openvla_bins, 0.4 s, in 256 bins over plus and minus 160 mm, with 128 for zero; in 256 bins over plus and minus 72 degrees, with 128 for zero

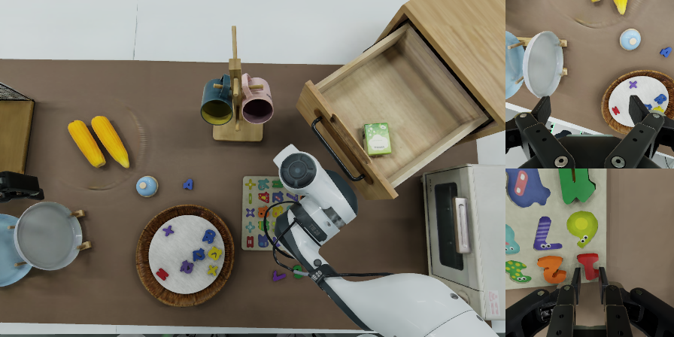R 173 44 838, 26 12 96, 9 -99 10, 24. L -432 64 500, -1 24 97, 94 -33 9, 87. Camera 859, 0 -15 -99

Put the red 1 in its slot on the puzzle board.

128 127 120 128 127 128 69 128 128 128 128 128 128 255
